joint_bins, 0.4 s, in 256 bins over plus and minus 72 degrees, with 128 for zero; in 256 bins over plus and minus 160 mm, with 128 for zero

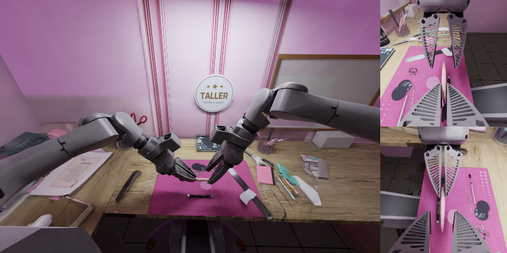R joints -22 -58 -67 -122 27 -54 60, 186 -48 116, -1 46 -89, 100 3 0, 54. L joints 53 57 40 -116 -24 36 -61, 184 19 101, 1 -71 -71, -100 -1 0, 10. Base. Camera -239 26 584, 86 1 -51, 1 -100 0

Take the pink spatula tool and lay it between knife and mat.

153 154 100 162 111 118 142 120 147 143 110 113 106 136 156 0 128 128 128
